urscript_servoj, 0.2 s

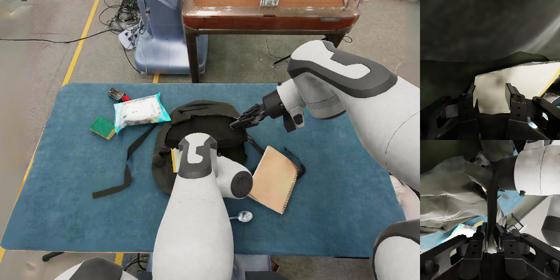R joints -30 21 27 -113 47 105 52, 546 -109 227, -18 82 -55, -76 24 61, 11. L joints 103 -34 -137 -132 44 163 46, 492 -1 33, 47 33 -82, -18 95 27, 40. Camera 215 -40 855, 40 2 -91, 0 -100 -2
servoj([-0.5232, 0.3640, 0.4689, -1.9726, 0.8192, 1.8406, 0.9075]) # right
rq_move(221) # right
servoj([1.7966, -0.5852, -2.3911, -2.3045, 0.7625, 2.8451, 0.8043]) # left
rq_move(134) # left

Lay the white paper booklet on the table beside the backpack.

servoj([-0.5234, 0.3640, 0.4692, -1.9726, 0.8195, 1.8408, 0.9065]) # right
rq_move(255) # right
servoj([1.8115, -0.5469, -2.3925, -2.3408, 0.7657, 2.8517, 0.8506]) # left
